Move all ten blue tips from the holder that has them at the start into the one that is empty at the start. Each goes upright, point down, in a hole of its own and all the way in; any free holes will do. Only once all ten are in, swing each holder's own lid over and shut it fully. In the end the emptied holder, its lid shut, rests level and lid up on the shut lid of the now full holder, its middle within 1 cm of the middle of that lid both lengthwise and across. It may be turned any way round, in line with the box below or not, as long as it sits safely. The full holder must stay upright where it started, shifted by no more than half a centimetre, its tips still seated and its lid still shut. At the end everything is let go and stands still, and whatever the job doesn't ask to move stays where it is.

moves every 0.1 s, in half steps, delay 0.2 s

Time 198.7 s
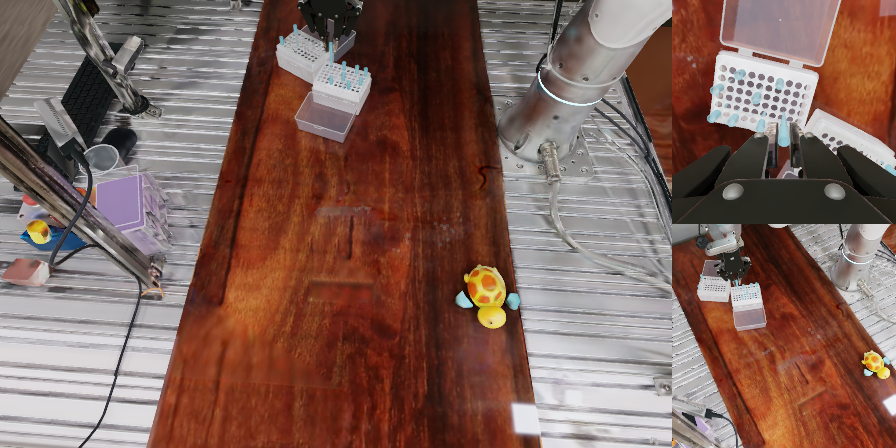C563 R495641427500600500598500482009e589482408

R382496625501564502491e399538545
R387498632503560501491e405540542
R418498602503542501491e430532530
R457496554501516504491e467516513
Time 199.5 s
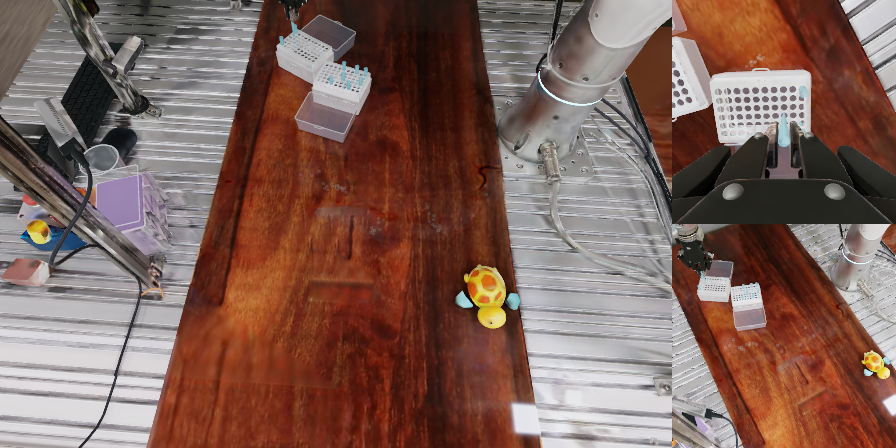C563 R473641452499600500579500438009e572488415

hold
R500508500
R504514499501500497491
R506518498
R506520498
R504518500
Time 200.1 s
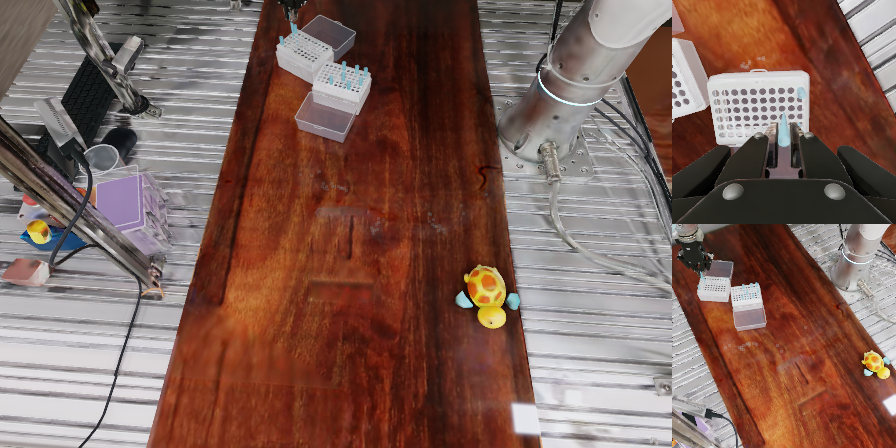C563 R473643452500600500579500438009e571489415

R504520500
R503522501
R504526500
R504526500
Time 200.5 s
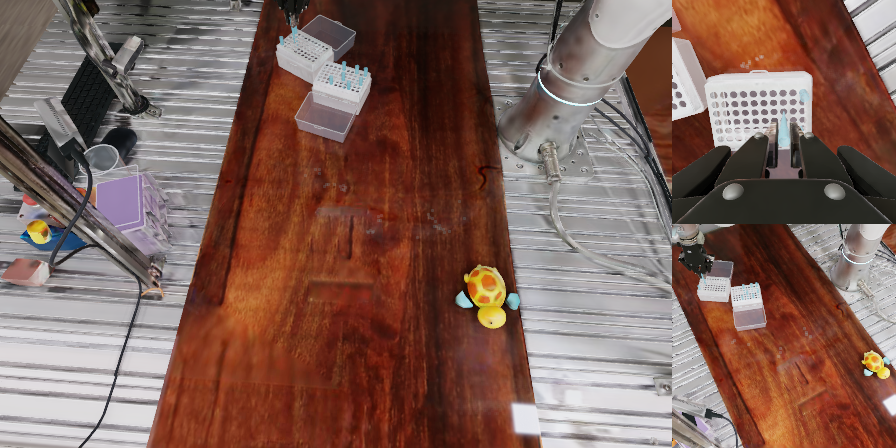C563 R473646452500600500579500438009e569490416

R506528500
R506528500
R506528500
R506520500
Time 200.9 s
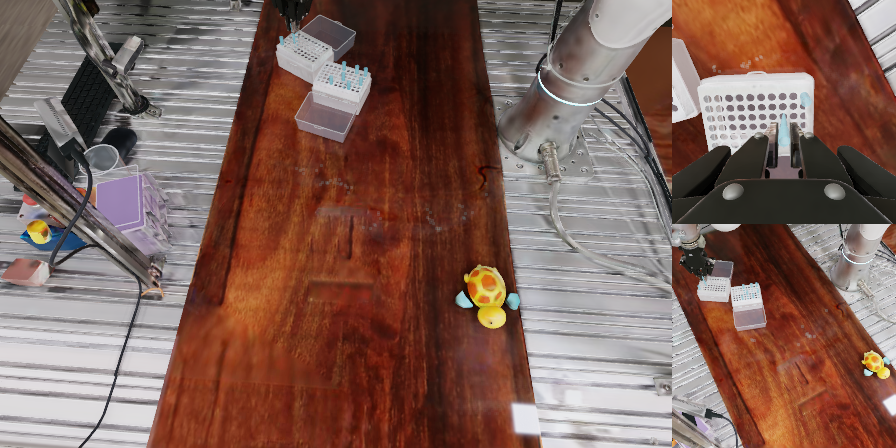C563 R473650452500600500579500438009e567491416

R504518500
R503518501
R503518501
R504516499
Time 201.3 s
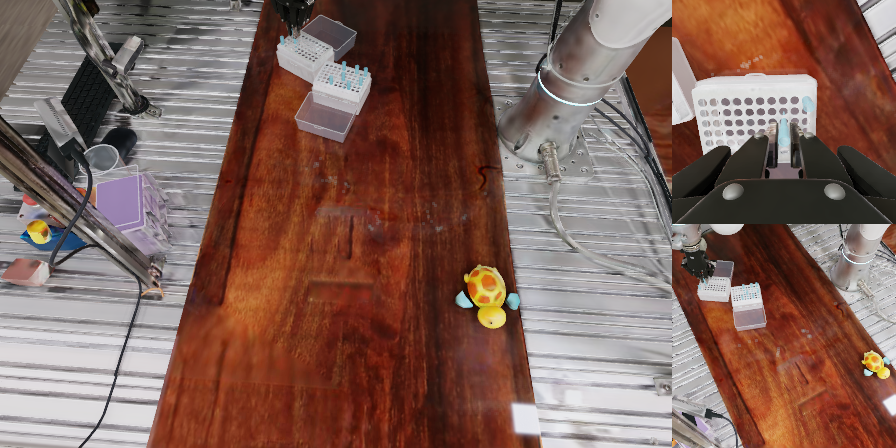C563 R473653453500600500579500438009e566492417

R502514499
R502512499500500500514
R503508501500500500507
R503504501500500500507
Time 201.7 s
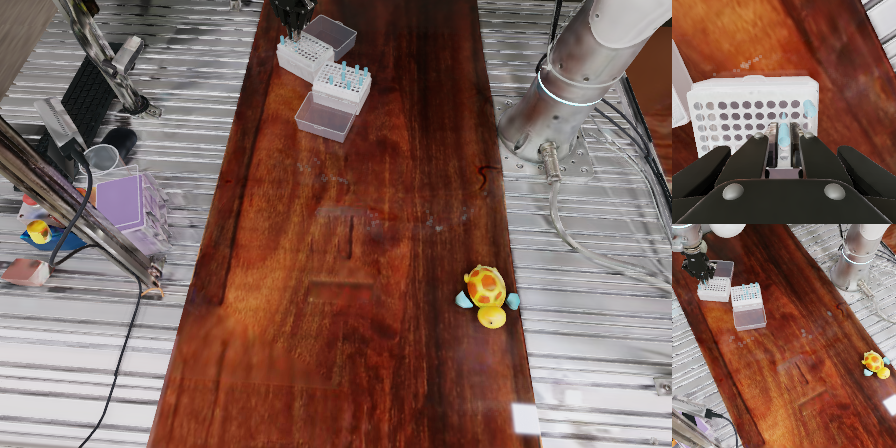C563 R473655452500600500579500438009e565493417

R501502502
R499492503
R499480503
R498470501
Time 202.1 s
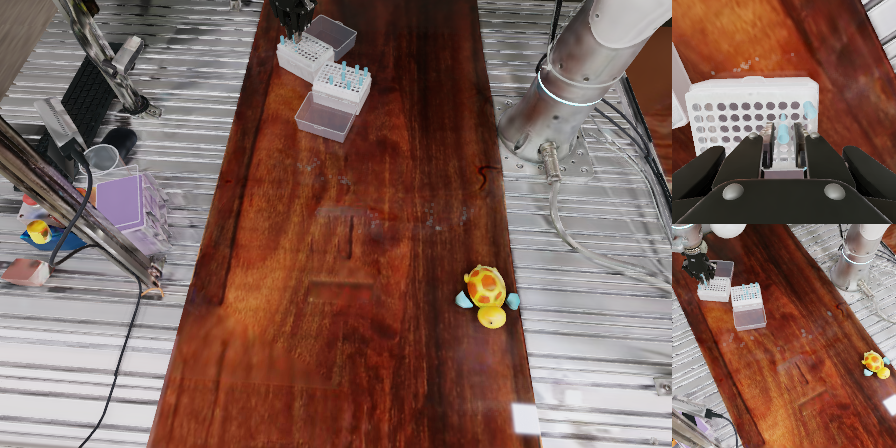C563 R474655452500600500579500438016e565493417

R496466501
R498480501
R498492501
hold
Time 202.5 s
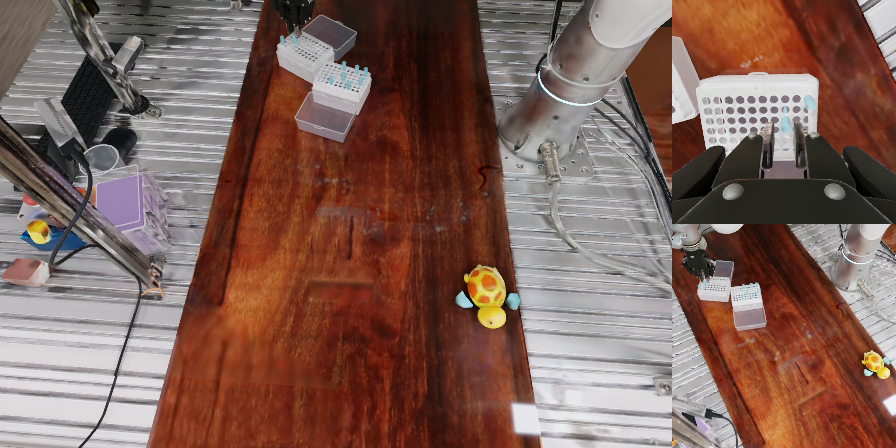C563 R474650453500600500579500438016e567491416

hold
R510498487500494500500e509494496
R541496458498480501500e536480488
R581496422498460501500e568464475
R620500400499448498500e591458464
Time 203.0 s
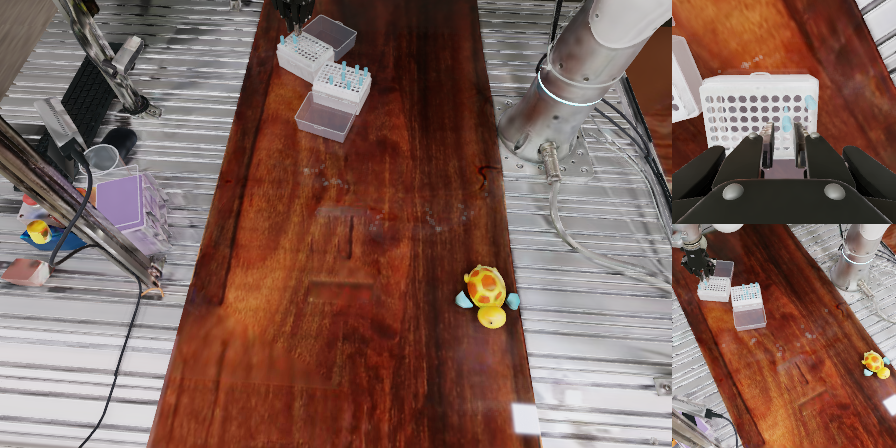C563 R475650451499600500581501441016e570490415

R642508398500446496500e598460461
R636514415500454496500e589468464
R602514448500470496500e561480475
R556510478501488497500e530492488
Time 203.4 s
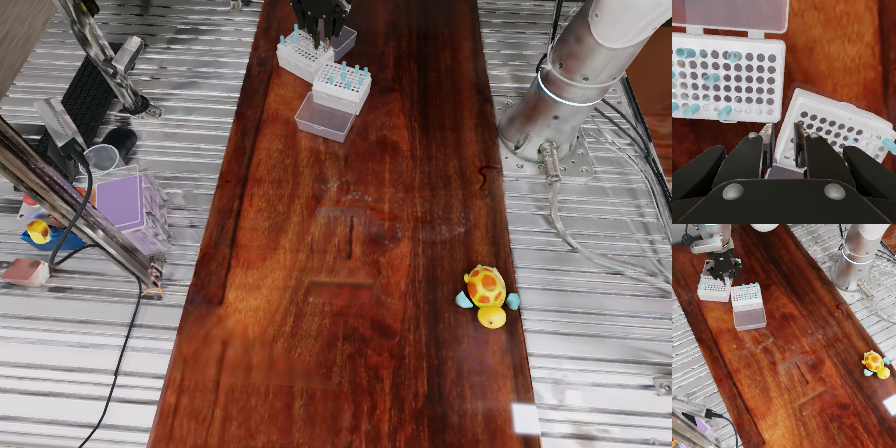C563 R496649433498600500597501477016e585483410

R519506494
R504502500
hold
hold
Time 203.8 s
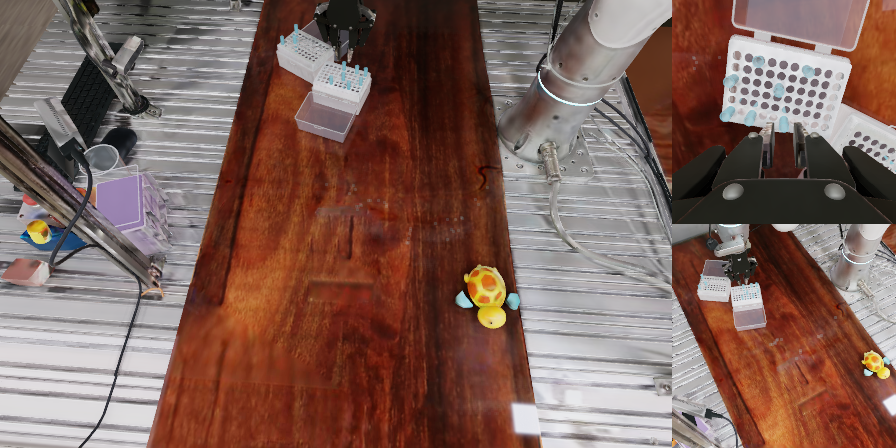C563 R503650430499600500598500482016e591481407

hold
R502506499
R504512500
R506522500
R508530499
R506528500
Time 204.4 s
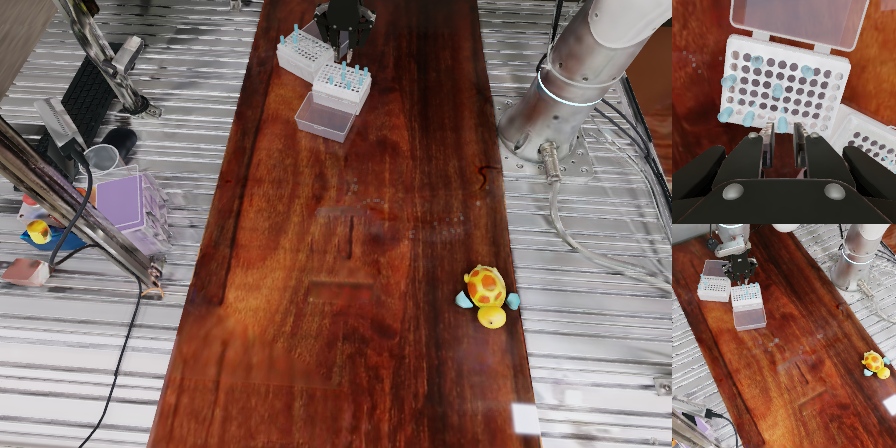C563 R503651430499600500598501482016e590481408

R506526498
R502518499
R502514499
R500508500499500498484
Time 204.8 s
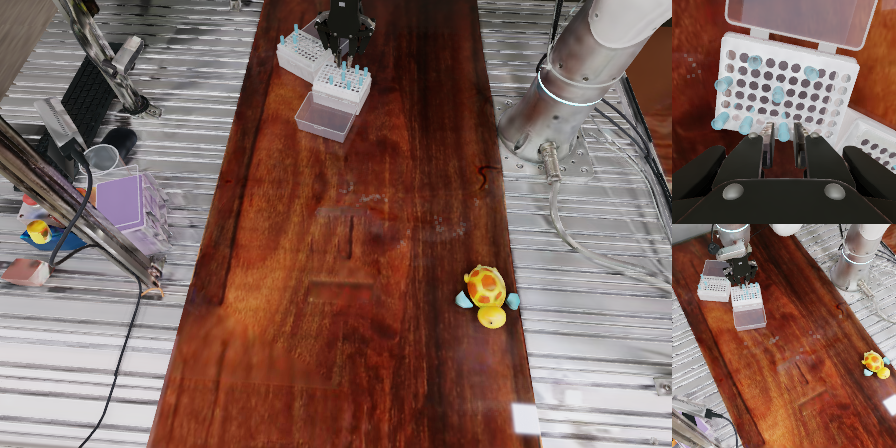C563 R503655430499600500598501482016e587482409

R499504498499500498484
R497502499500500500486
R497502499500500500491
R497498499500500500491
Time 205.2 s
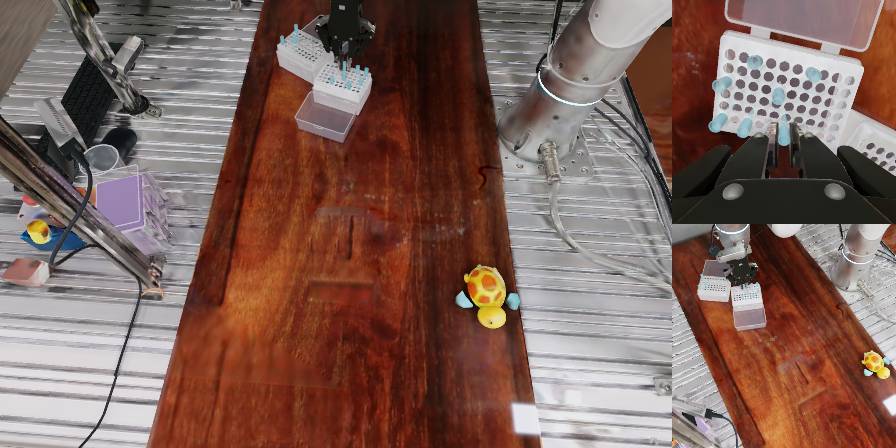C563 R503656430500600500598500482009e585483409

R497496499500500500491
R496490500
R494484500
R493478499
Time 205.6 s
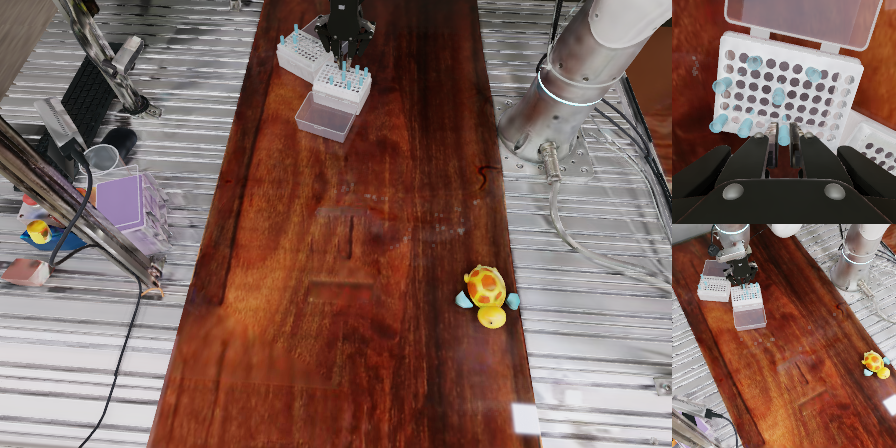C563 R503656430500600500598500482009e586482409

R492474501
R492470501
R492466501
R492466501
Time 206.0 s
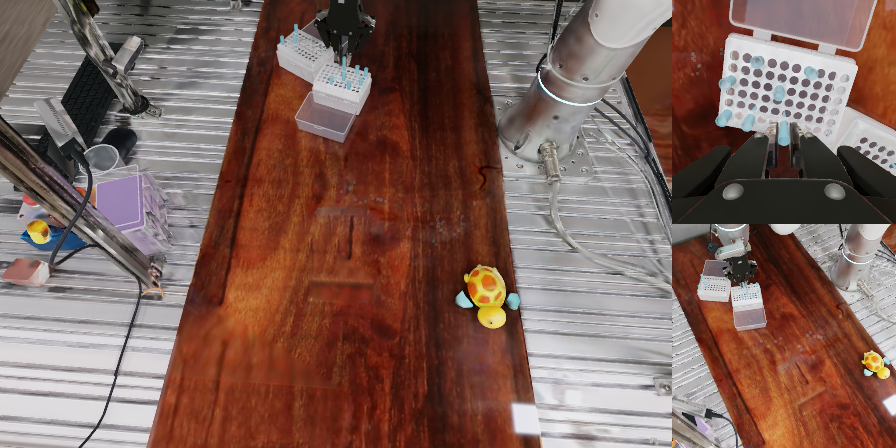C563 R503652430500600500598500482009e589482408

R492466501
R494466500
R496466500
R496472500
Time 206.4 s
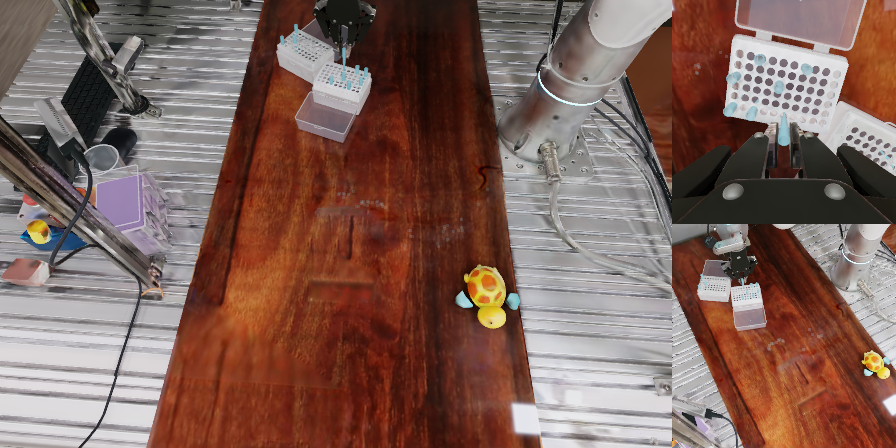C563 R503646430500600500598500482009e594480406

R498478501
R500488500
R498494501
hold
